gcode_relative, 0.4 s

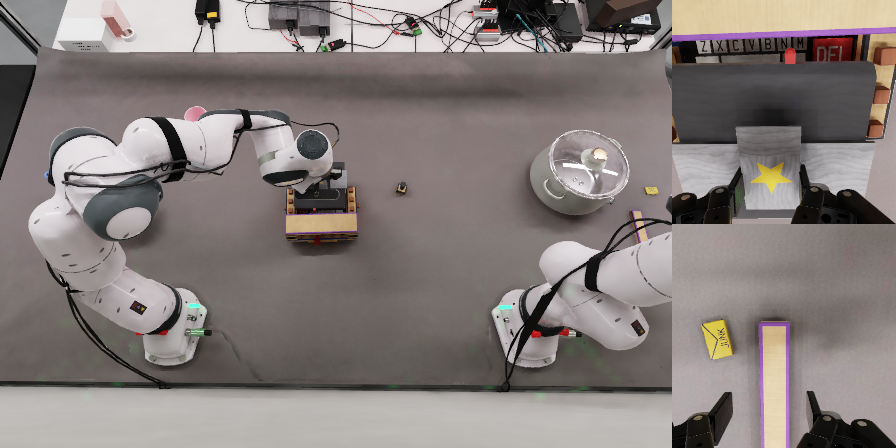R 174 -942 60, 0 0 -100, 2 100 0, 65. L 397 93 117, 25 1 -97, -2 100 1, 47. Camera -154 26 1214, 34 1 -94, 1 -100 -1

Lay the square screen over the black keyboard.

T1 G91 G1 X-0.1 Y0.3 Z-0.1 A0.0 B0.0 C0.0 S64.5
T2 G91 G1 X0.0 Y-0.2 Z-3.4 A-0.1 B-0.1 C0.2 S6.1
